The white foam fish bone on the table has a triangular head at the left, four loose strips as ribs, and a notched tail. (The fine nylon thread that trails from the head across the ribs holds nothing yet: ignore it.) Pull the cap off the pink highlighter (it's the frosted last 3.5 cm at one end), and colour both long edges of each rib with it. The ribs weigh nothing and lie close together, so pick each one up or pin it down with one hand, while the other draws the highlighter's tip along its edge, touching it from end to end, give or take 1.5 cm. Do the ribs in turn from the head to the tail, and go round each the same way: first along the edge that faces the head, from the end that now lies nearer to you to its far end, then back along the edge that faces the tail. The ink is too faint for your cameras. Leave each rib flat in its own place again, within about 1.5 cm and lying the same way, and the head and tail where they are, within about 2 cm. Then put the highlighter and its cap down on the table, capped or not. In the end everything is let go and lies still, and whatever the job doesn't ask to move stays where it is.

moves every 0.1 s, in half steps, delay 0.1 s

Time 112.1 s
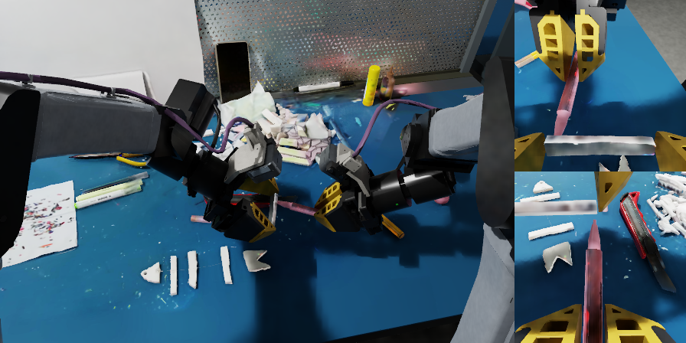C543 R526627361418555517522504597011 L507623353582556490490496401069

R547476470 L504494504
R537444473500494500490 L504492504
R522446480500494500490 L504492504
R500448480 L504492504
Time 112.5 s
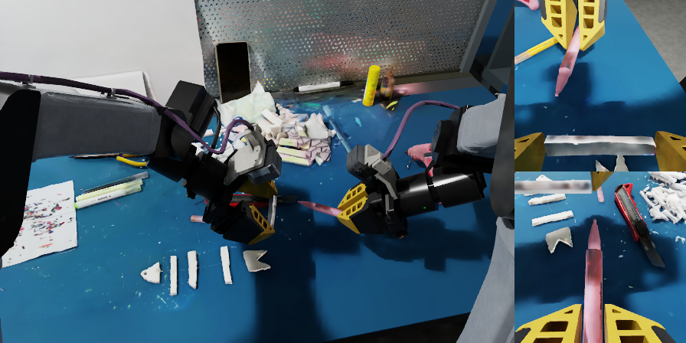C543 R534622360418554518523503597011 L507623353582556489490495401069

R482452478 L504492504
R465456487 L504492504
R452460496 L504492504
R452478498 L504492504
